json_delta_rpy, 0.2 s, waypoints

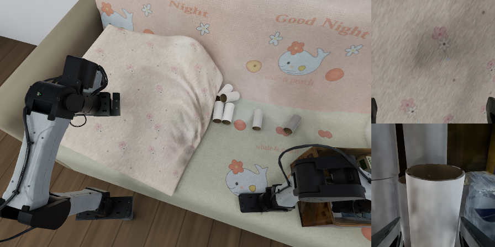R -21 -530 85, 8 4 -100, -6 -100 -4, 51. L 268 259 315, 49 1 -87, 0 -100 -1, 98. Camera -102 14 892, 46 -3 -89, -4 -100 1

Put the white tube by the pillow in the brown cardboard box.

{"right": {"position": {"x": 5.9, "y": 1.5, "z": 69.4}, "rotation": {"roll": -7.9, "pitch": -0.1, "yaw": 0.0}, "grip": 0.51}, "left": {"position": {"x": 0.0, "y": 0.1, "z": 0.1}}}
